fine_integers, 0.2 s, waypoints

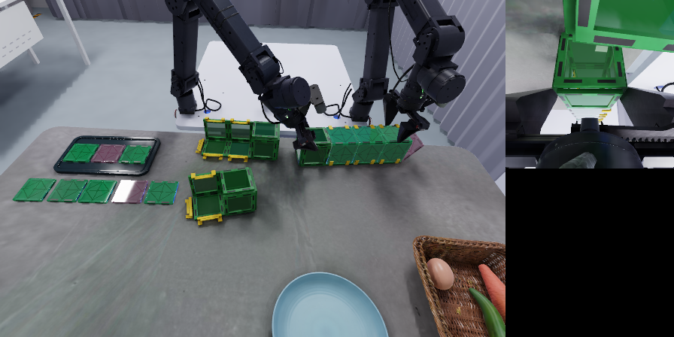R 203 106 78, -7 66 -75, -99 -12 0, 81. L 178 340 95, 2 -1 -100, -99 -12 -2, 70. Camera 787 -32 560, -69 -3 -73, -5 100 1
20329,10621,7779,-19154,17012,7233,8084,17784,34040,9459,-23456,20775,-307,7046

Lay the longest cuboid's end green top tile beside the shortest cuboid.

20328,10621,7779,-19166,17012,7249,5014,18585,34113,9782,-22981,20357,-1110,5012
